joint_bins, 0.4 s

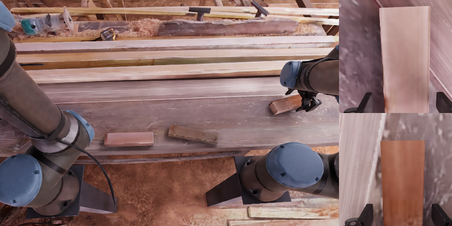R joints -104 -89 -143 -38 92 63, 292 -555 23, 0 0 -100, -97 -23 0, 78. L joints -35 -88 -143 -40 91 3, 293 544 24, 0 1 -100, 79 -62 0, 82. Camera -111 0 757, 45 -5 -89, -6 -100 3

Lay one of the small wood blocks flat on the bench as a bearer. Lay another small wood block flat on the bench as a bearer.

128 128 128 128 128 128 110 128 128 128 128 128 128 124
